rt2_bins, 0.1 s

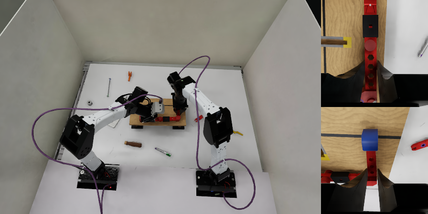R 334 -103 104, 9 1 -100, 7 -100 -1, 18. L 287 32 99, 5 -71 -70, -100 -7 -1, 22. Camera -108 -23 984, 47 2 -88, 5 -100 0

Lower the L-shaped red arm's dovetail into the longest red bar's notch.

0 128 128 128 128 128 128 242 129 127 130 126 129 128 225
